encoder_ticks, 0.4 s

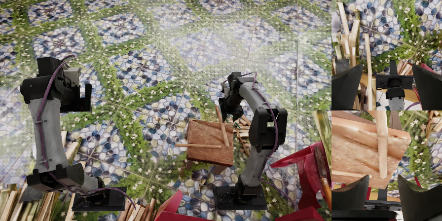R joints 2 115 93 -67 -2 -3, 353 -298 345, 3 3 -100, 8 -100 -2, 51. L joints 12 85 110 -88 5 9, 269 359 573, 46 1 -89, 3 -100 0, 87. Camera -138 34 1217, 53 -1 -85, -1 -100 1
2066,3360,3111,1289,2029,2011,51,2182,3015,3296,1049,2101,2154,87

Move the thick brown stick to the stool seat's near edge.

2077,3431,3108,1333,2043,2022,50,2182,3015,3296,1049,2101,2154,87
